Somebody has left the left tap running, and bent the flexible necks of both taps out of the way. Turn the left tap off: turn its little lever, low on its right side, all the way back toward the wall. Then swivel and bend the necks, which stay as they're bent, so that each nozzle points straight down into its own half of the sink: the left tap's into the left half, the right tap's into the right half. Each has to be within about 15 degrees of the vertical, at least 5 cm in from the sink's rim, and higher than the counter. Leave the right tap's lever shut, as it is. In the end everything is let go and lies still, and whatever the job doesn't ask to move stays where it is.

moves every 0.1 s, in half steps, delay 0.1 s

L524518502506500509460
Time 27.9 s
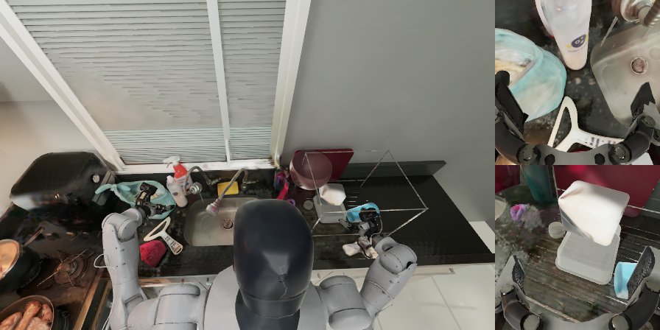C551 R618722360462526589592498540121e597747253 L394721377527559576594502466121e395725262

L548536500514498517460
L562544497514500517460
L562544497513500516460e538534459
L562544500514500517460e540530458
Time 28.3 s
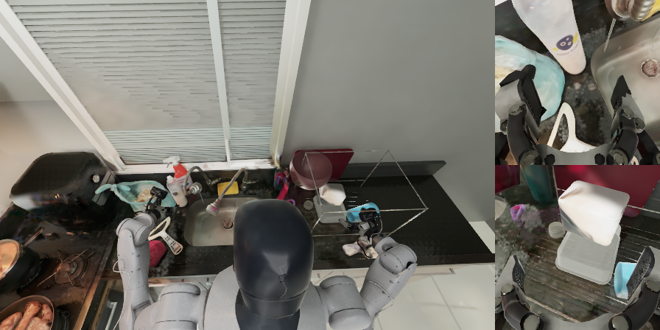C551 R618722360462526589592498540121e597747253 L403728378517553583593518469064e401731257

L561546496513502516460
L562544497513502516460
L562544497514500517465
L564544496513500516480
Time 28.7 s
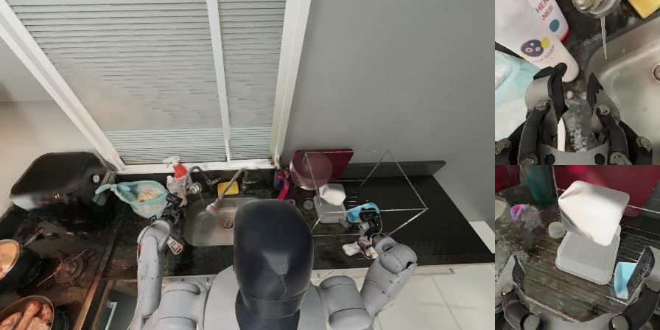C551 R618722360462526589592498540121e597747253 L414736378510546588590534472004e409736249

L565540506514502517500
L568534514514502520500
L561530513510502516500
L562522520513504516500
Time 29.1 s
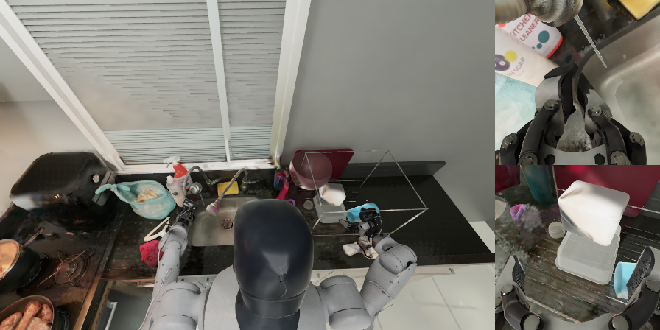C551 R618722360462526589592498540121e597747253 L426742380504537593584549477000e416739246

L562518529514504520500
L559516526511504517500
L558512530513504516500
L562512537514504520500
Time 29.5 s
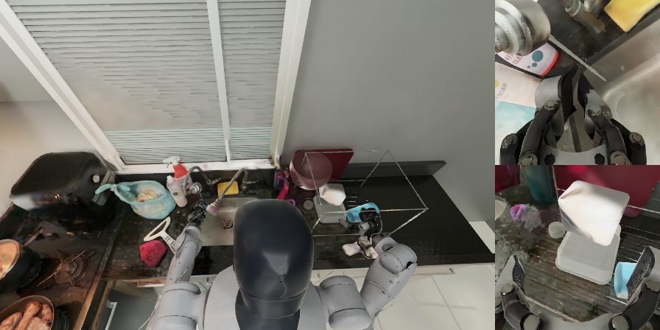C551 R618722360462526589592498540121e597747253 L436745386500528596576563482000e418741249

L555510533511504517500
L549504541511504517500
L544496550514504520500
L544494550513504518500
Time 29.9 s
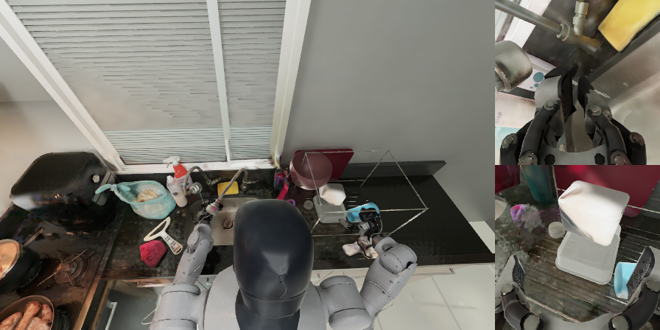C551 R618722360462526589592498540121e597747253 L446746394498519598565575487000e421743257

L527496530506502509500
L523496526504502507500
L520494528506502511500
L520494528506504509500
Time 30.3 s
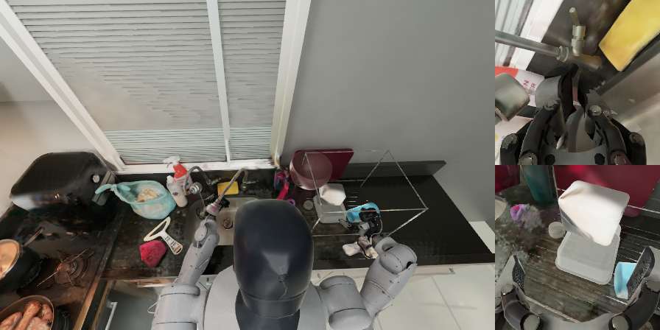C551 R618722360462526589592498540121e597747253 L450746400498515599559580489000e423744264

L517494523504502507500
L513496518503502506500
L511496514504502504500
L510496513
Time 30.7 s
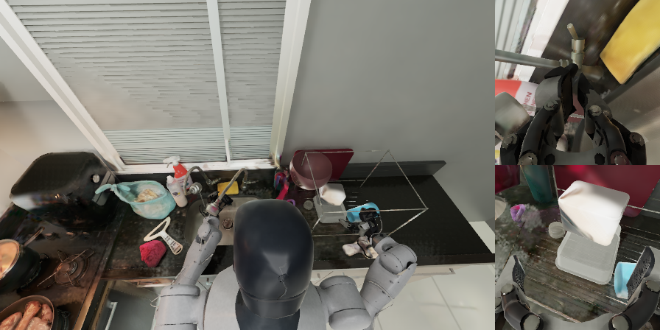C551 R618722360462526589592498540121e597747253 L453745404499512599555583491000e424745268

L511498511501500504500
L510496513501502504500
L508498511503502503500
L506498509
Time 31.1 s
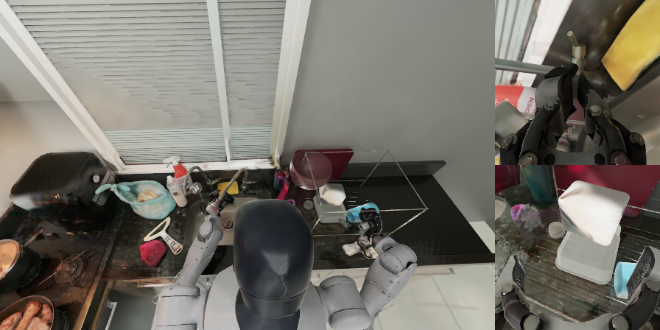C551 R618722360462526589592498540121e597747253 L454744407499510599553584492000e424745270

L504500504
L504498501
L504498501
hold
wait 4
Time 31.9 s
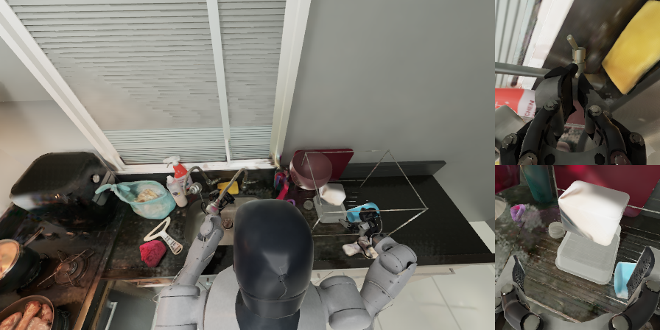C551 R618722360462526589592498540121e597747253 L455744407500510600553584492000e425745271

L504500507
L507500513
L510498516
L510498516
L510498516
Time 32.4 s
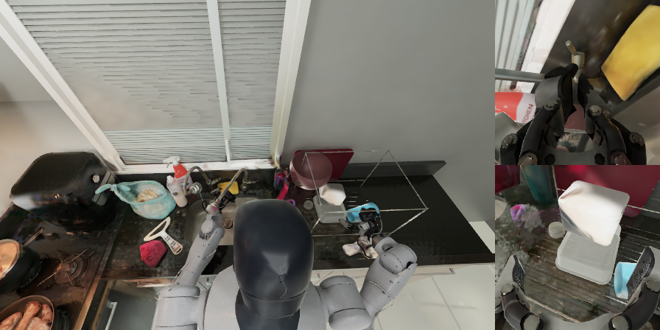C551 R618722360462526589592498540121e597747253 L456744410500510600553584492000e426745274

L510500516
L510500516
L508500517
L508498517
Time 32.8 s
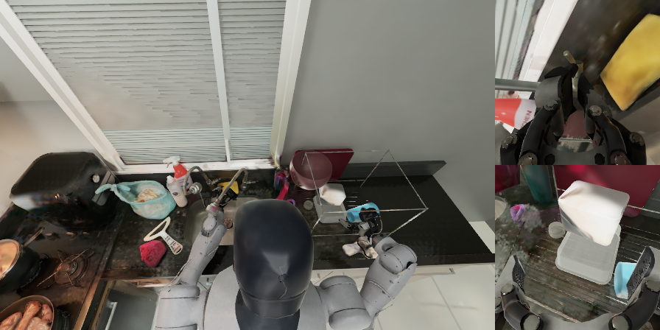C551 R618722360462526589592498540121e597747253 L458744413500510600553584492000e428745277

L510498516
L510500516
L508502517
L508500517
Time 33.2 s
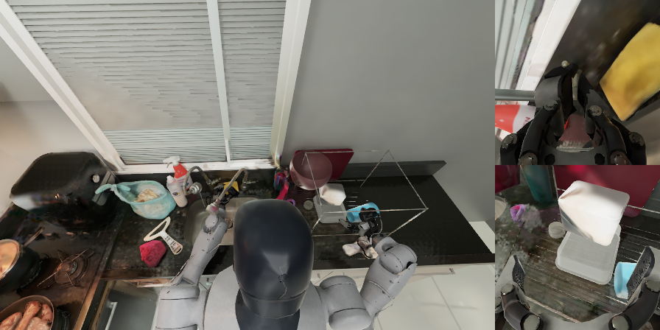C551 R618722360462526589592498540121e597747253 L460744417500510600553584492000e430744280

L508498517
L503498517
L497498517
L493498518497500500500
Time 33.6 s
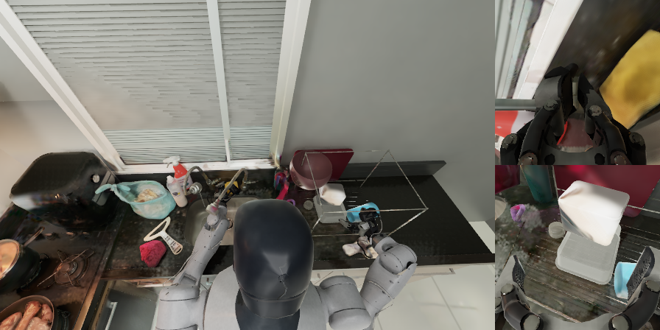C551 R618722360462526589592498540121e597747253 L461744420500510600553585492000e431744283

L491500517
L489496517497500500500
L489496517
L487490516496498499500
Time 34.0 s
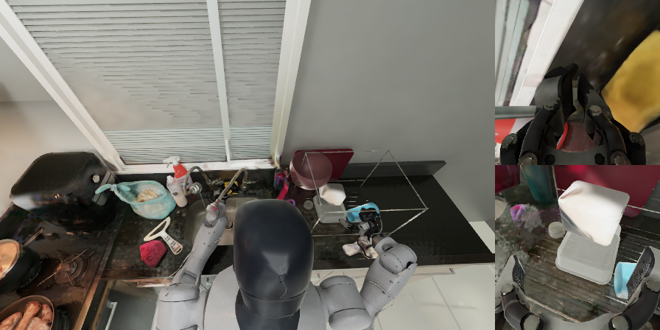C551 R618722360462526589592498540121e597747253 L460743423500512599553584490000e431743286

L486490514
L486486511496500499500
L484488510494500497500
L480482514496498499500
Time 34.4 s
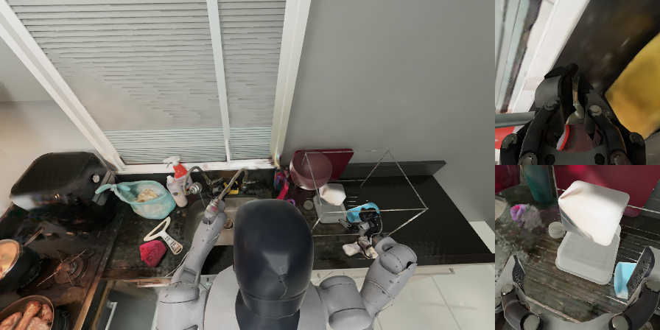C551 R618722360462526589592498540121e597747253 L459743425501517599554583485000e431742289

L479480518496498499500
L480484520
L482488518497500497500
L484494518
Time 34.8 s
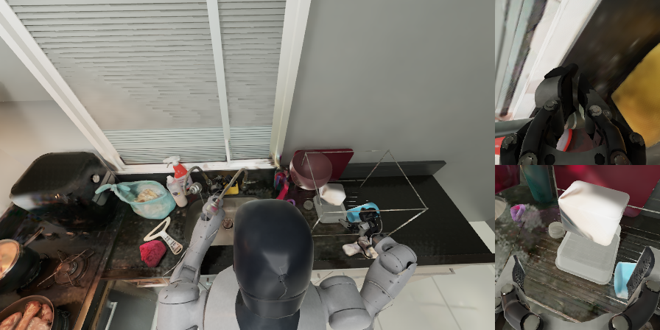C551 R618722360462526589592498540121e597747253 L457741428502520598555582482000e431740292

L484496521
L489502520
L490506518
L493506513
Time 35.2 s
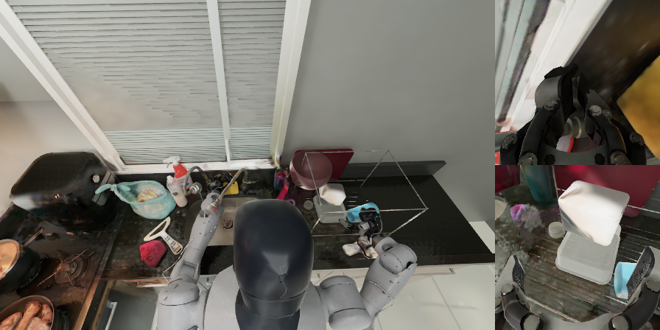C551 R618722360462526589592498540121e597747253 L456741432503520598555581482000e431739294

L491506508
L491506506
L492508503
L492510503
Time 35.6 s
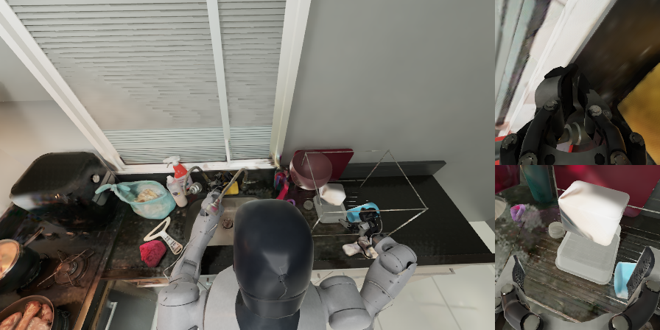C551 R618722360462526589592498540121e597747253 L456741433503519598555581482000e431739296

L490512504
L500500500500500500500
L500500500
hold
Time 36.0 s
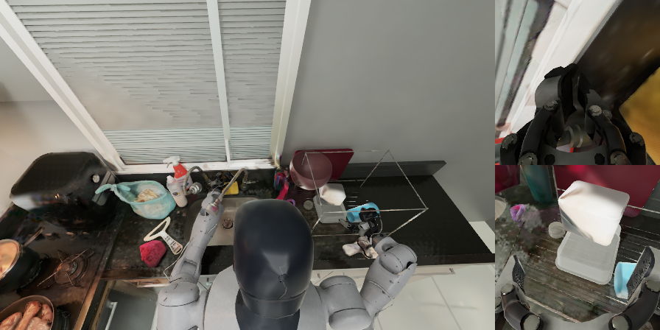C551 R618722360462526589592498540121e597747253 L457741434503519598555582483000e431739295

hold
L493496484
L492490472
L490490473
L493494479
L493494482
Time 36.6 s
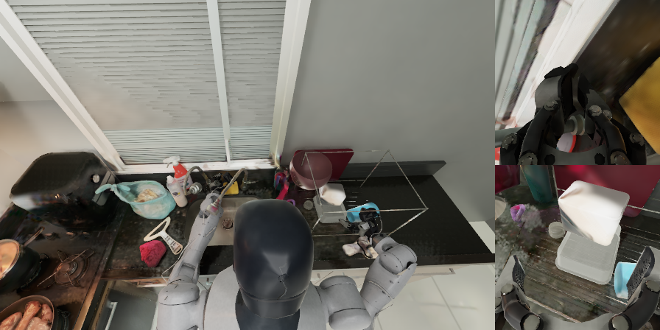C551 R618722360462526589592498540121e597747253 L456739429503519598555582482000e429740292

L494492483
L494492486
L494492486
L494492486
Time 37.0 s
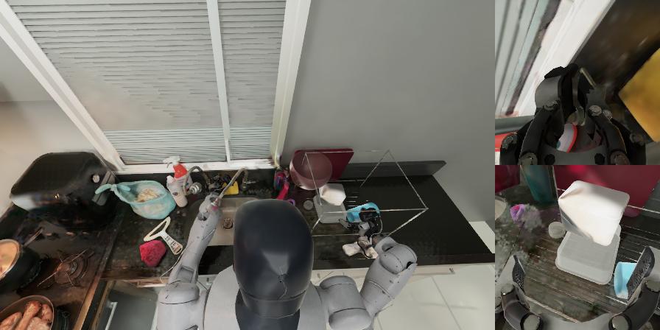C551 R618722360462526589592498540121e597747253 L455738426503519598555582482000e428740290

L493494487
L494496491
L496498496
hold
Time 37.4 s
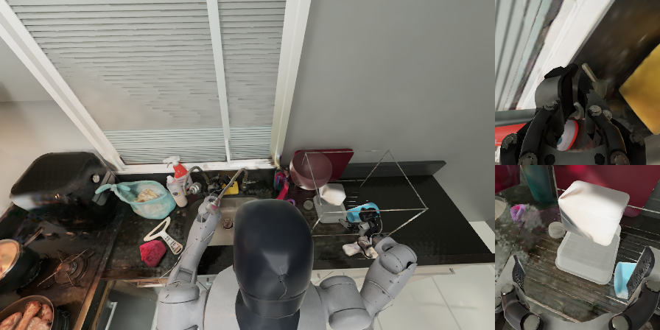C551 R618722360462526589592498540121e597747253 L455737424503519598555582482000e427741287

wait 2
L493512473511500497540
L490526448523502494540
L493542448514502497540
L489542449499504490540
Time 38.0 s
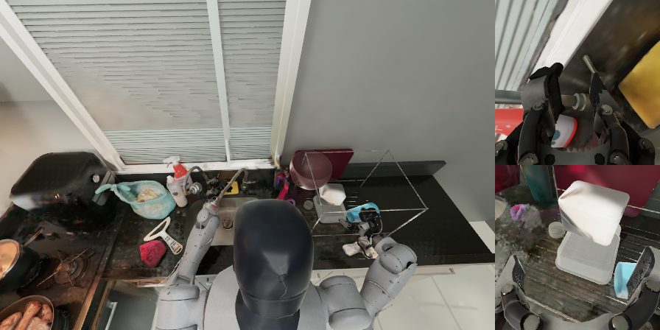C551 R618722360462526589592498540121e597747253 L453740417504508600557581491041e425743279

L483536443492506483540
L475540438490506482540
L483528460494504489535
L483528460493502490521
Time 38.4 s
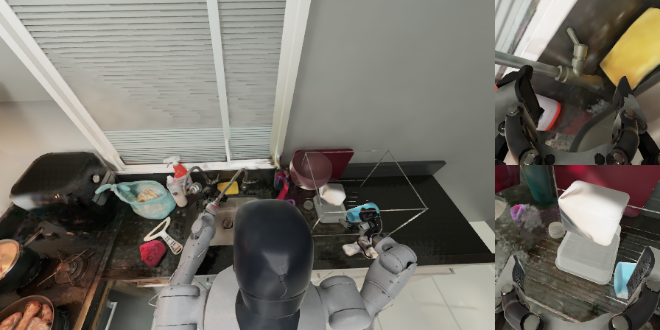C551 R618722360462526589592498540121e597747253 L449746407509513599566574485096e421744267

L483530449489506483509
L478540438487506482500
L482526459493502490500
L482526459490504487500
